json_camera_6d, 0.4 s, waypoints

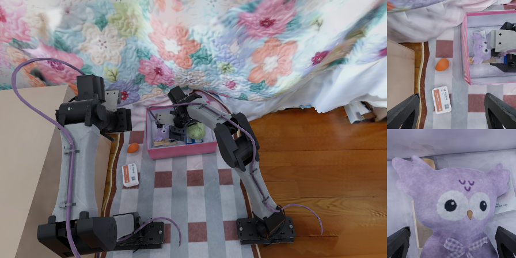R -96 13 961, -43 46 78, -1 -86 50, 82. L -243 -20 712, 1 5 100, 100 -8 0, 63. Camera 890, -2 -51 -86
{"right": {"position": [-0.096, 0.013, 0.961], "rotation": [-0.901, -0.206, -0.380, -0.014, -0.864, 0.503], "gripper": 0.082}, "left": {"position": [-0.243, -0.020, 0.712], "rotation": [-0.082, -0.995, 0.051, 0.997, -0.083, -0.003], "gripper": 0.063}}

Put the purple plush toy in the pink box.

{"right": {"position": [-0.034, -0.038, 0.840], "rotation": [-0.861, -0.426, -0.276, 0.271, -0.845, 0.461], "gripper": 0.083}, "left": {"position": [-0.243, -0.020, 0.712], "rotation": [-0.083, -0.995, 0.051, 0.997, -0.083, -0.003], "gripper": 0.063}}
